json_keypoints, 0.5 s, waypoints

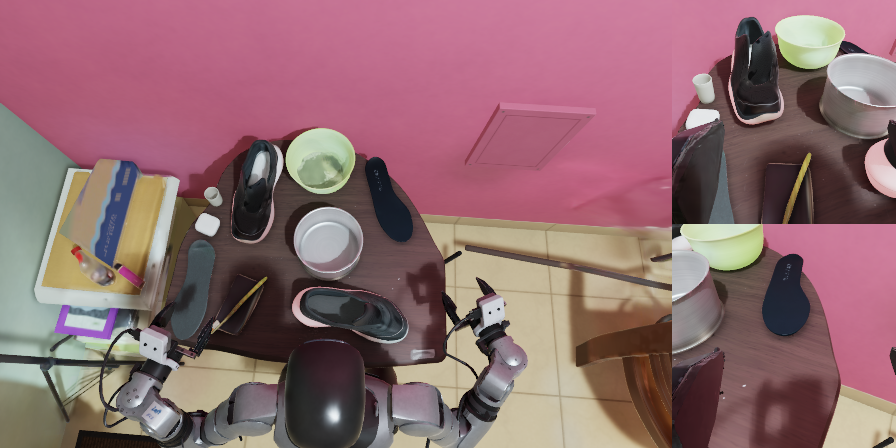R 231 -279 186, 88 37 -31, 37 -93 -6, 80. L 164 284 272, 89 -36 -26, -36 -93 6, 80. Camera 51 -5 1140, 33 0 -94, 0 -100 0
{"right": {"points": [125.9, -323.1, 222.8, 212.7, -232.5, 188.8, 249.5, -325.1, 182.9]}, "left": {"points": [57.0, 327.8, 302.7, 146.3, 237.7, 274.6, 182.4, 330.5, 268.7]}}

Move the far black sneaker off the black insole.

{"right": {"points": [136.5, -297.2, 231.0, 205.2, -196.2, 186.6, 257.1, -281.4, 185.0]}}
